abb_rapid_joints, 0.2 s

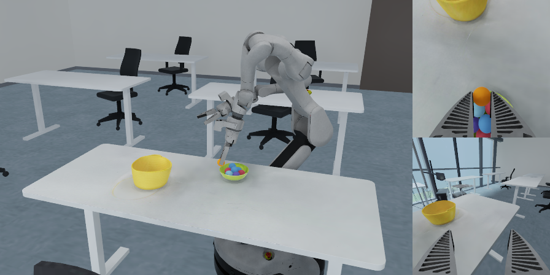R joints -128 4 7 -163 4 -17 6, 339 -261 217, 93 -1 -37, -2 -100 -1, 119. L joints -76 18 152 -144 -153 -15 40, 354 86 99, 30 -5 -95, -38 -92 -7, 37. Camera 1019 1689 859, -32 -88 -34, -94 34 0
T_ROB_R: MoveAbsJ [-127.6,4.5,7.2,-162.7,4.5,-16.6,5.6], vmax, fine, tool0;
T_ROB_R: g_MoveTo 119.1;
T_ROB_L: MoveAbsJ [-76.2,18.5,152.0,-144.0,-152.8,-14.7,40.5], vmax, fine, tool0;
T_ROB_L: g_MoveTo 36.5;

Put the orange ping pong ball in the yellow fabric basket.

T_ROB_L: MoveAbsJ [-77.4,17.3,151.1,-139.0,-152.1,-9.9,38.6], vmax, fine, tool0;
T_ROB_L: g_MoveTo 33.9;
